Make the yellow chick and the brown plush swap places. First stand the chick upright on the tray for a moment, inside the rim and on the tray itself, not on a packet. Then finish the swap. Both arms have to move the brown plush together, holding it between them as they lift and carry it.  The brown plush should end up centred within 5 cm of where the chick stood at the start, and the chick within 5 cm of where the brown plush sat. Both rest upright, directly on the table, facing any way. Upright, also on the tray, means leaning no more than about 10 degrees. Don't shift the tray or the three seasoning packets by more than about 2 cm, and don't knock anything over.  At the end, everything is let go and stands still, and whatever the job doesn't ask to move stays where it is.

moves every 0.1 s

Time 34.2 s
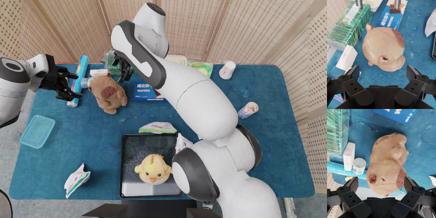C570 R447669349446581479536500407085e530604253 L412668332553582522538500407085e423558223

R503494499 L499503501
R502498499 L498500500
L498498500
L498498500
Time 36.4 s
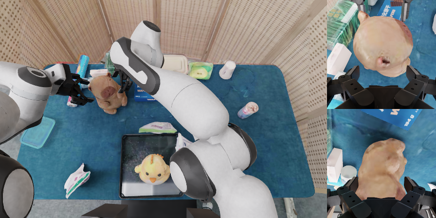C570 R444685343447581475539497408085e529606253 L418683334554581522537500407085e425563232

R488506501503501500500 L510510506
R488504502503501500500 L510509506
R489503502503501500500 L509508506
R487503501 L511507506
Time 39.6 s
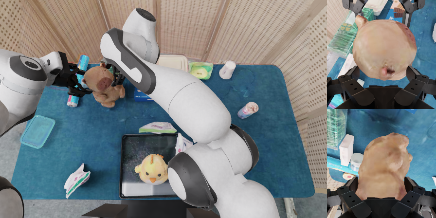C570 R439671345446582481537504407085e528601251 L419669338551582525538504408085e425559226

R497491488496499498500 L512493494496501498500
R497492488496499498500 L512495494496501498500
R496492489496499499500 L511494495496501498500
R496492489496499499500 L511494495496501498500
R496492489496499499500 L511494495496501498500
R496491490496500499500 L511494495497501498500
R496491490496500499500 L511494495497501498500
R496491490497499499500 L510494495497501498500
R496491490497499499500 L510494495497501498500
R496491490497499499500 L511494495497501498500
R496491490497499499500 L510494495497501498500
R496491490497499499500 L510494495497501498500
R498481490497499499500 L513484495497501498500
R500470490497499499500 L515473496497501498500
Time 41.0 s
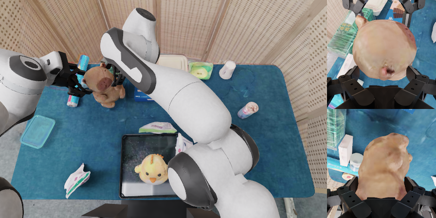C570 R439670345446582481537503407085e528601251 L420669337552582524538503408085e425559225

R513459491497499499500 L528462497497501498500
R526450492497499499500 L540453498497501498500
R538456492497500499500 L553459498497501498500
R545465491497500499500 L559468497497502498500
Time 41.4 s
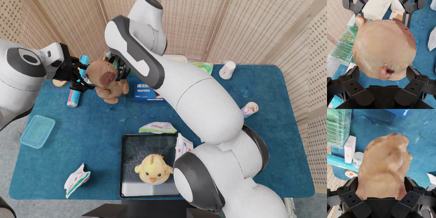C570 R447660347447582481537502407085e531596250 L428659339552582525539503408085e426557221

R547476490497500499500 L561479496497502499500
R532485488497500500500 L546488494497502500500
R531490487497501501500 L545492494497503500500
R531491487498501502500 L546494494498503501500
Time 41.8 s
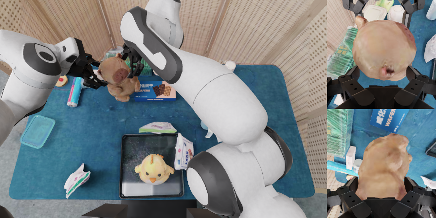C570 R459658348448583481536501407085e537591249 L439656340554581523537502407085e429556220

R537491488498502502500 L551494495498504501500
R528491489499501502500 L542494495499503501500
R530490489499502502500 L544494496499503501500
R531491490499502503500 L545495497499504501500
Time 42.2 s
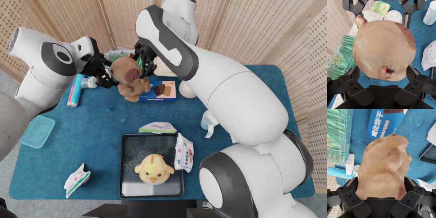C570 R471658348448583481534500406085e542586247 L451656341554581522535501406085e431556220

R536491491500503503500 L550495498499504501500
R527491491500502503500 L541495498499503501500
R530491493500503502500 L544496499499504501500
R532491494501503502500 L546496501499504501500
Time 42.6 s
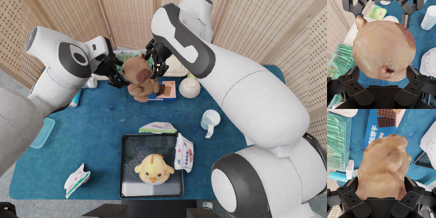C570 R483658347447583482532500405085e548582245 L463656341554581521533502406085e434556220

R537491495501504502500 L551497502500505501500
R528491495501503503500 L542497502499504501500
R530491496501503503500 L544498502499504501500
R532491496501503503500 L546498503499504501500
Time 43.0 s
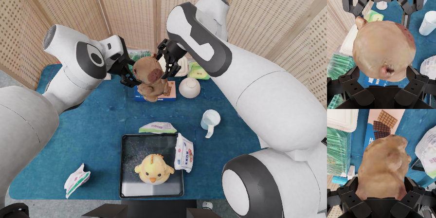C570 R495658348447583484530500405085e552579243 L475655342555581520530503405085e437557221

R537491497501504503500 L551498504499504501500
R528490497501503503500 L542498503499504501500
R530490497501503503500 L544498503499504501500
R531490496501503503500 L545498503499504501500
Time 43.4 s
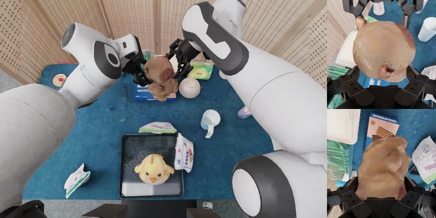C570 R506658349446583486527501404085e556577242 L486655343555581519528503404085e440559223

R536490497501503503500 L550498503499504501500
R527489496500503503500 L542498502499504501500
R530489496500503503500 L544498502499504502500
R531488496500503503500 L546498502499504502500
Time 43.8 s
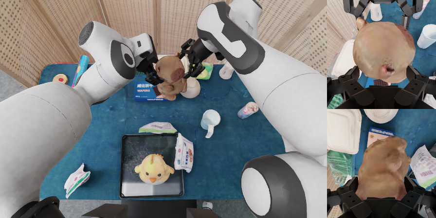C570 R518658349446583488524502403085e559576240 L497655344556581518526504403085e443560225

R537488496500503503500 L551498502499504502500
R527488495500502503500 L542499502499504501500
R529488496500502503500 L544499502499504501500
R530488496500502504500 L545499503499504502500
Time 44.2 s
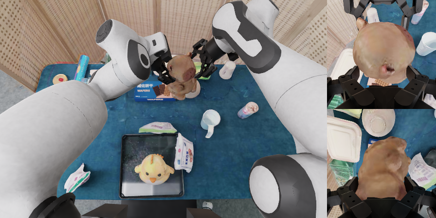C570 R528658350446584490522503403085e562575240 L508655345556581517524504403085e446562228

R536487497500503504500 L550499503499505502500
R527487497500502504500 L541499503499504502500
R529486497500502504500 L544499503499504502500
R530486498500502504500 L545499504500504502500
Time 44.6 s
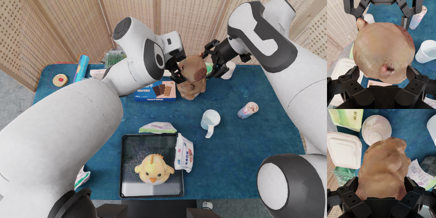C570 R541659350446584492519503402085e566575239 L520655346556581515521504402085e450566231

R535486499500502504500 L550499505500504502500
R526485499500502504500 L541499505500503501500
R528486501500501504500 L543500506500503501500
R530487502500501504500 L544501507
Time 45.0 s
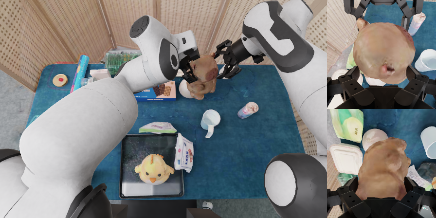C570 R551658350446584494517504401085e569575238 L531655346557581514518504402085e454569233

R535487503500500504500 L550501507500502502500
R525488503499500505500 L540502506
R526495503499499505500 L541508507
R527501504499499504500 L542514507
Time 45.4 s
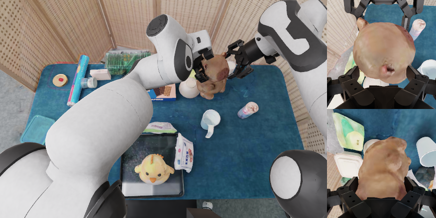C570 R564659350446584496515504401085e573578239 L543655347557581513517505402085e459574236

R531506505499498504500 L546519508
R523503505499498504500 L538516507
R518511504499498504500 L533524507
R514519504499498503500 L529532507
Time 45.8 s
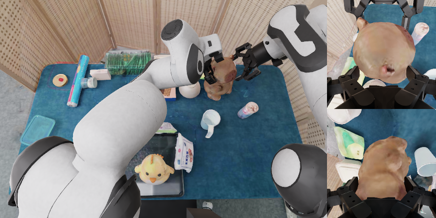C570 R572663351445583496515505401085e577582241 L552660348557581513517504401085e463579239

R513527504499498503500 L528539506
R508532504499498503500 L523544506
R504532504 L519542506
R500527504 L514537506
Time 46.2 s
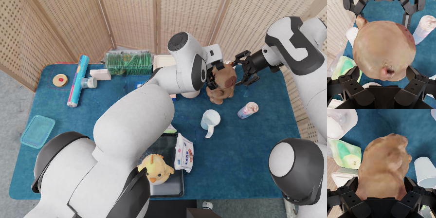C570 R577676351444583494515503401085e579588245 L556674348556582512517503402085e467586242

R497514504 L512522506
R496508504 L510516506
R495504503 L510511506
R495504503 L510511506
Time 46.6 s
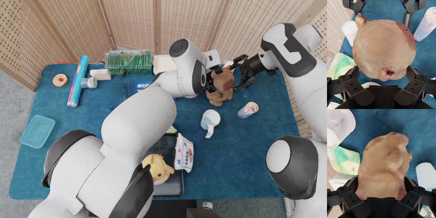C570 R577682351444582494516504401085e580591246 L557681348555583513518503402085e468590244

R494503502 L509509505
R494503502 L509508505502502499500
R494503502 L509507505502502499500
R494503502 L509506505502502498500
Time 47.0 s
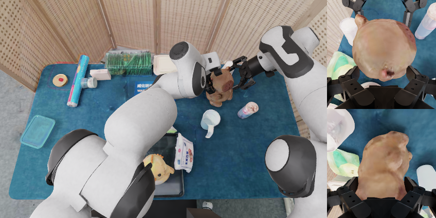C570 R577685352444582494515504401085e580592247 L557684348554583513518503402085e469591245

R494502502 L509506505502502498500
R494504502 L509508505502502498500
R493506502 L509509505502502498500
R493505502 L509509505
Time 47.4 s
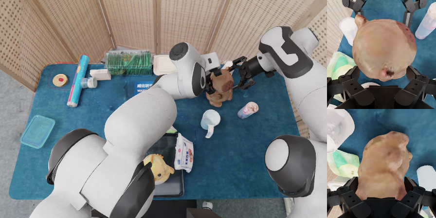C570 R578685352444582494515504401085e580592247 L557684348555583513518503402085e469592245

R493505502 L508508504
R493504502 L508508504
R493504501 L508508504
R493504501 L508508504
R493504501 L508508504
R493504501 L508508504
R493504501 L508508504
R493504501 L508508504
R493504501 L508508504
R493504501 L508508504
R493504501 L508508504
R493504501 L508508503
R497504502 L504508503
R501504502 L500508502
R505503503 L495508501
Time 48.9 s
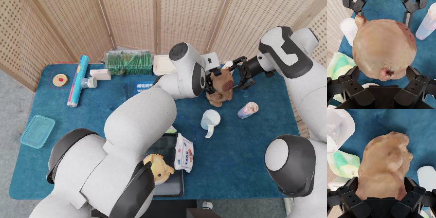C570 R578685352444583495515504401085e580592247 L557684348555582513518504402085e469592245

R510503503 L490507500
R516499504 L483504498
R522496503 L476501496
R528481499 L472485495
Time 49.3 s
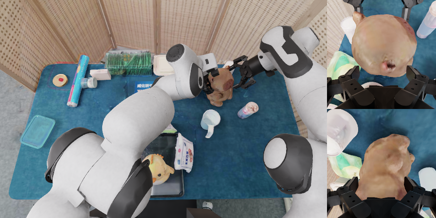C570 R579685354443582495515505401085e581595248 L555686349557581513518504402085e467591246

R533468495 L470467494
R539453490 L466446491
R542443487 L462432487
R540443484 L454432474497504505500
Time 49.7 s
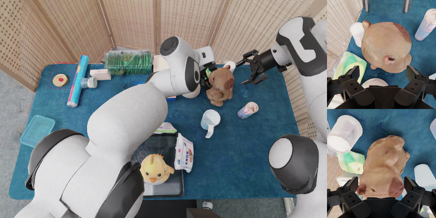C570 R586676354442581496515506401085e584595247 L551676350558580515518505402085e464586244

R537446483 L447438463494505510500
R527464485498499498500 L453460466494504510500
R521476486497499498500 L454475462494502511500
R517484487496500498500 L456488458494502512500
